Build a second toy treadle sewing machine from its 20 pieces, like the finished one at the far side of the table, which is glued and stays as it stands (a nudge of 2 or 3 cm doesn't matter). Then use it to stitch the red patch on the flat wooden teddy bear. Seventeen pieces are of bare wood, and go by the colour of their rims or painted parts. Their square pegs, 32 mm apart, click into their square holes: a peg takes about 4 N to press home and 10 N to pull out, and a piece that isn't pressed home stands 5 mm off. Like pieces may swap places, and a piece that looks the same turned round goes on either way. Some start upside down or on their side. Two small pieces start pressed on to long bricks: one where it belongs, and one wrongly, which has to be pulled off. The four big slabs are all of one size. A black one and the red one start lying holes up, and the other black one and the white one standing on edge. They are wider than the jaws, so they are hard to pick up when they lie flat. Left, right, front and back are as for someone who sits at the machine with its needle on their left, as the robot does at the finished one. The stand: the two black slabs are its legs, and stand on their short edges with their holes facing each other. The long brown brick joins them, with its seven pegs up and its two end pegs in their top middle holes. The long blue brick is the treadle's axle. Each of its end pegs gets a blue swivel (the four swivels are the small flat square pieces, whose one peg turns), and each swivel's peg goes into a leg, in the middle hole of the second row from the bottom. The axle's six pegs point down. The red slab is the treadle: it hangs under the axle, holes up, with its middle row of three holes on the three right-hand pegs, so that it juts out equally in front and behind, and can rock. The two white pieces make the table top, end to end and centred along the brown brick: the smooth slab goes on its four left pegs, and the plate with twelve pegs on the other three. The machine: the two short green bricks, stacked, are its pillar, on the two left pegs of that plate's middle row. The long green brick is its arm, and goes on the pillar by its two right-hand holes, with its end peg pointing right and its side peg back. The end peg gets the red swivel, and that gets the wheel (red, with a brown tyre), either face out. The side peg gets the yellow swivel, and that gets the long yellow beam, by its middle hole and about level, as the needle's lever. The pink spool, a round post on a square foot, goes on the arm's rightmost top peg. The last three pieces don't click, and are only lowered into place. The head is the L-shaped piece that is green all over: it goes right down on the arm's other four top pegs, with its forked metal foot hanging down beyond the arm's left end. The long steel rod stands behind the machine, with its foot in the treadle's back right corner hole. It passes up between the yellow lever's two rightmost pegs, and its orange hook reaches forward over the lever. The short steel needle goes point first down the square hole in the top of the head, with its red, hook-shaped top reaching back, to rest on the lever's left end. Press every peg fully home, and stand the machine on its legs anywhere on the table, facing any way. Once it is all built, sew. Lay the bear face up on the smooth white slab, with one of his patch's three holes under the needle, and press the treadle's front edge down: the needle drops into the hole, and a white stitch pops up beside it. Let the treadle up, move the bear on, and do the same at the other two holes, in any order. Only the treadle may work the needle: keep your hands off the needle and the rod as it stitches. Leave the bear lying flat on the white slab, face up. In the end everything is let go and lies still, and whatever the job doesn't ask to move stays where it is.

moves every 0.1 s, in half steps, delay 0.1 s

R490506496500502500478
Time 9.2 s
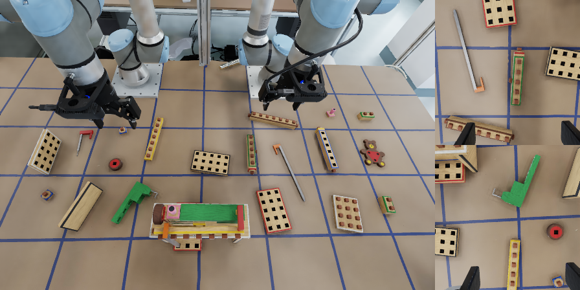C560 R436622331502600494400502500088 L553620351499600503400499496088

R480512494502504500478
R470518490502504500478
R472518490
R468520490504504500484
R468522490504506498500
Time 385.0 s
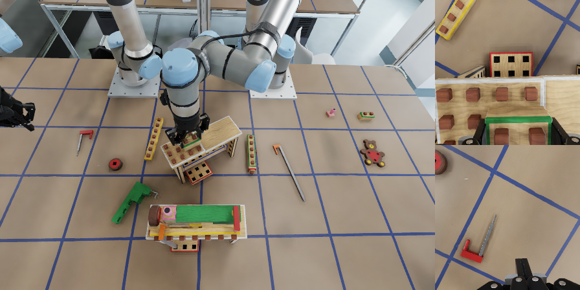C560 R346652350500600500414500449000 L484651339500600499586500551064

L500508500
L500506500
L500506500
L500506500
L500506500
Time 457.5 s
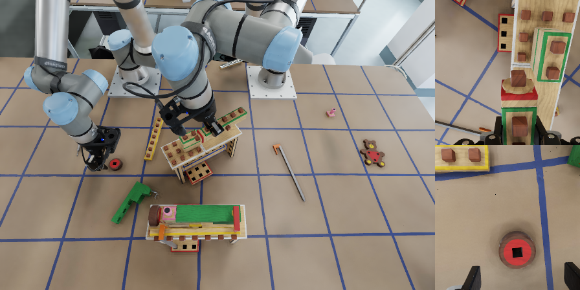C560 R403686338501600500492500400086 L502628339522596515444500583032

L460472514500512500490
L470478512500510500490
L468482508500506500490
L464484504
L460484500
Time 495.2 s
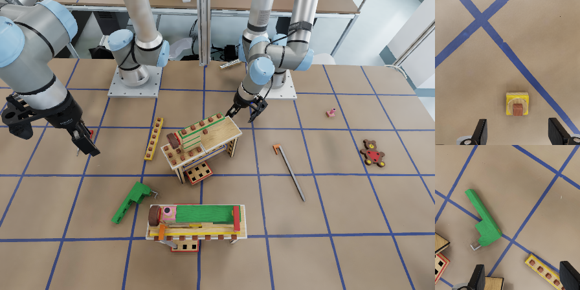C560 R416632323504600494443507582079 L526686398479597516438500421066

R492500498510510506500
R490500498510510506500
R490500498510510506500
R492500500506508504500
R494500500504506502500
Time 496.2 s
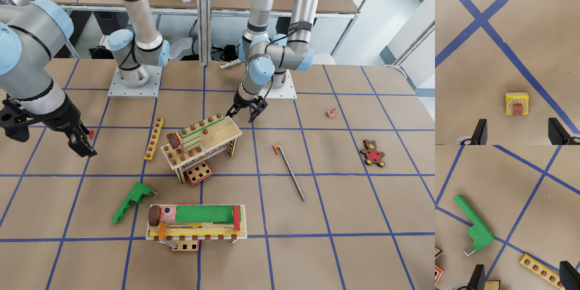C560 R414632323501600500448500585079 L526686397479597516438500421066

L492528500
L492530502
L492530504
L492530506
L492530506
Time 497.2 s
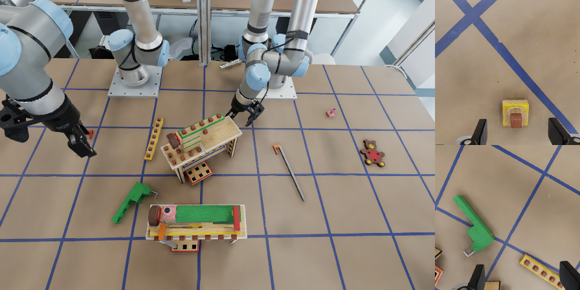C560 R414632323501600500448500586079 L524693398479597516438500421066

L496518506
L496518506
L496514506
L496514506
L496512506
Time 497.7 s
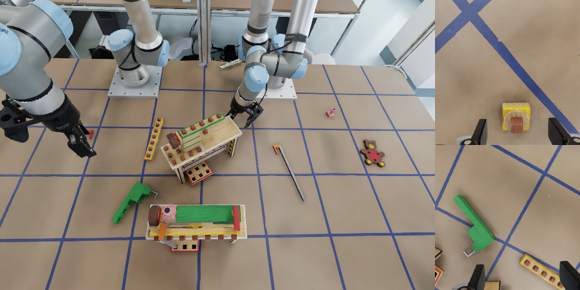C560 R414632323501600500448500586079 L524695398479597516438500421066

L498512504
L498512504
L498510504
L498510504
L496510504
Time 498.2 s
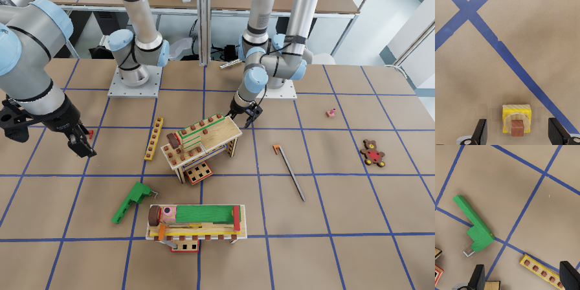C560 R414632323501600500448500586079 L524696398479597516438500421066

L496510504
L496510504
L498510506
L498510506
L498510506
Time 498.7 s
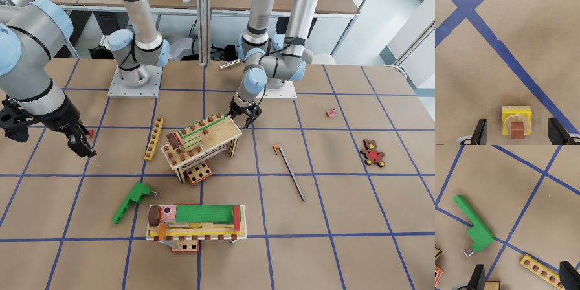C560 R414632323501600500448500586079 L523697398479597516438500421066

L498510504
L498508504
L498506504
L498504504500502500460
L498504504500502500460
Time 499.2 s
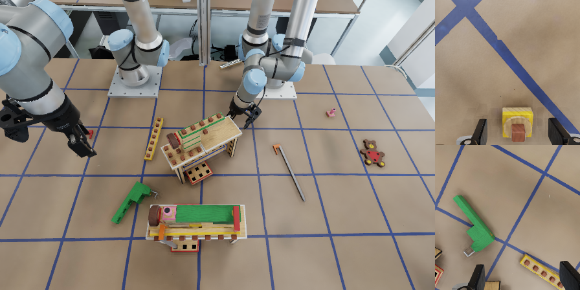C560 R414632323501600500448500586079 L523698399479597516438500421066

L498502502500502500460
hold
L500500500500500500460
L500500500500500500461
L502500500500500500470
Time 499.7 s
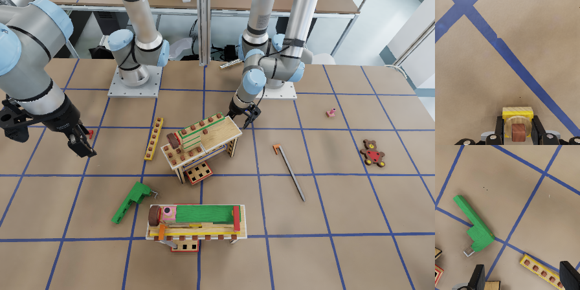C560 R414632323501600500448500586079 L523699399479597516438500422031

L502500500500500500470
L502500500500500500470
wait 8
R510486502500500500487 L500480500
R518472502500500500487 L500460500
R540452508502500498487 L504424498
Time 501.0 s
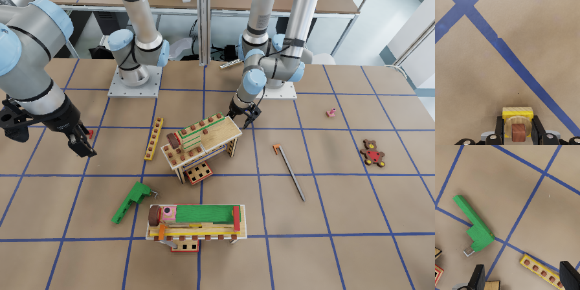C560 R414632323501600500448500586079 L523698399479597516438500422031

R558434510504500496490 L506392492
R562442512504500496492 L506396492
R562454512504500494500 L508406492502498500490
R556470512504500494500 L506424494
R552480512502500494500 L506436496504498500490
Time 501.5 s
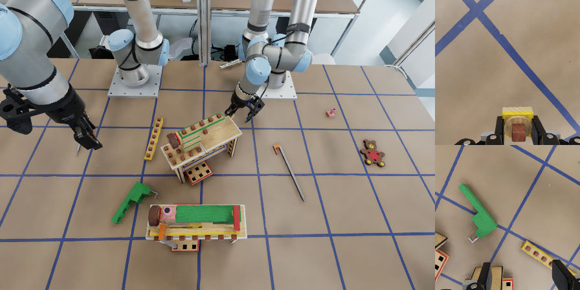C560 R423624324503600502448500586066 L524684399479596517438500422031

R550488510 L506442496
R550490510502500496500 L504446496504498500490
R550490510504500496500 L504448494504498502490
R538492508 L504460496
R538496508 L502464496506496502490
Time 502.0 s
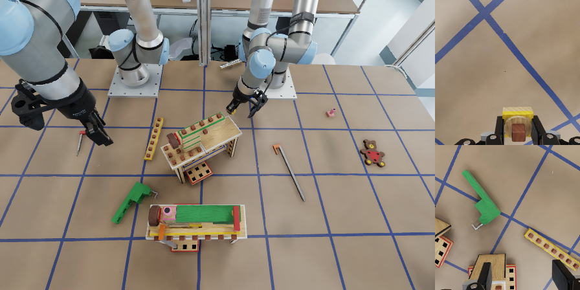C560 R429622326505600503448500586066 L525677398479596518439502421031

R538498508502500496500 L502466496510494502490
R542500508502500496500 L502466496512494502490
R546500508502500494500 L502464494514492502490
R548500510504500494500 L504464494516492502490
R548500510504500494500 L504464496516492502490
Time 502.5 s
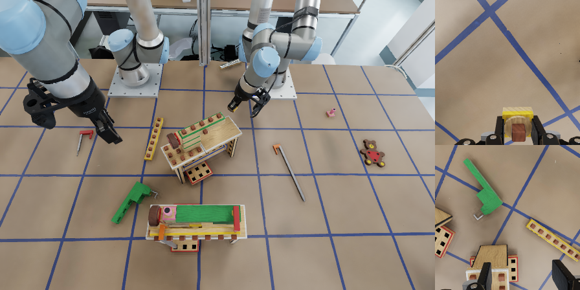C560 R436621327507600504448500586066 L525672398478595523441505420031

R550500510504500496500 L504464496516492502490
R538500508 L502472496512494502490
R538500508502500496500 L502472494512494502490
R540500508 L502472494514492502490
R542500508502500496500 L502470492514492502490
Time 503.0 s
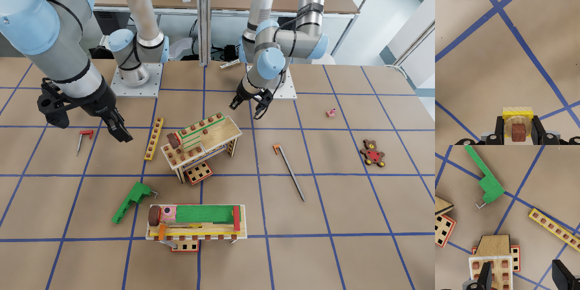C560 R443621329509599506448500585066 L526667397476593529444511418031

R546500508504500496500 L502468490516492502490
R548500508504500496500 L502468490516492502490
R548502508504500494500 L502468490516492502490
R550502510504500494500 L502468490516492502490
R538502508 L502474492514492502490
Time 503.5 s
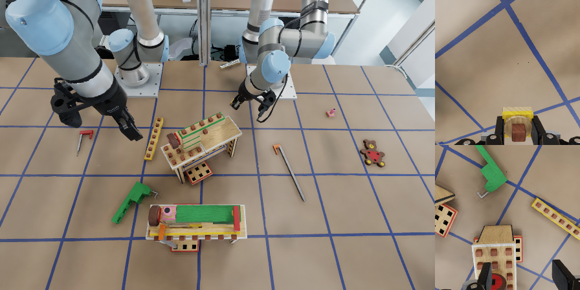C560 R450621330512599508448500585066 L526663396474590536447518417031

R538502508 L502474490514492500490
R540500508 L502474488514492500490
R542500508502500496500 L502474486514492500490
R546500508 L502472484514492502490
R548500508504500494500 L504472482516492502490
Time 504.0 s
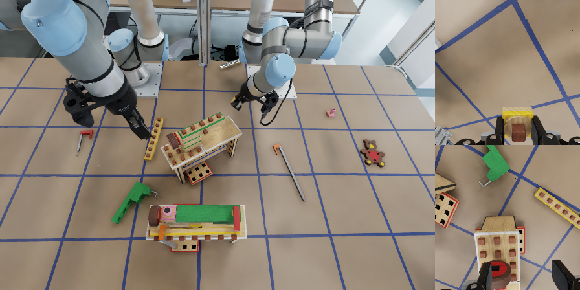C560 R456621331514599509448500585066 L526659394472587541450524417031

R550502510504502494500 L504470482516492502490
R550502510504502494500 L504470482516492502490
R538502508 L502476486512492500490
R538502508 L502478484512492500490
R540502508502500496500 L502478482514492500490
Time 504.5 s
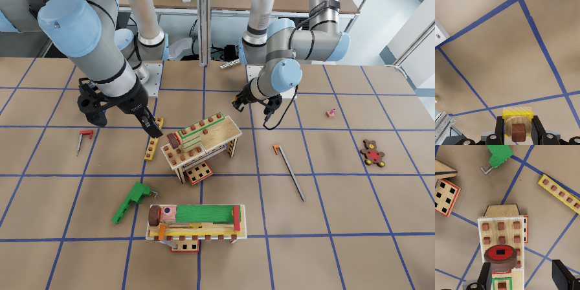C560 R463621333517598510449500586066 L527655392470583547453530417031

R542502508 L502478480514492500490
R546502508502500496500 L502476478516492500490
R548502508504500496500 L502476478516492500490
R550502508 L502476476516492502490
R550504508504500496500 L502476476516490502490
